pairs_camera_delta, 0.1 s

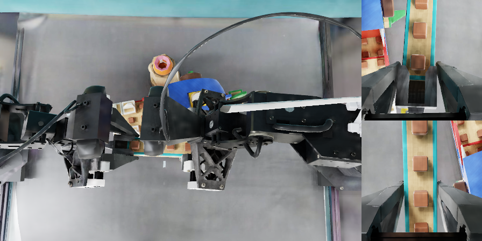R 13 50 479, -38 26 89, 6 -95 30, 31. L -93 46 481, 68 21 70, 3 95 -30, 36. Camera 721, 0 -12 -99

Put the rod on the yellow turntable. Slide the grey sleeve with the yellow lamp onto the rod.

R: position x=-20 y=-7 z=-12 rotation rx=+0.1 ry=-5.0 rz=+2.1 grip=-31 | L: position x=+17 y=-6 z=-24 rotation rx=+0.0 ry=+5.4 rz=-1.7 grip=-36
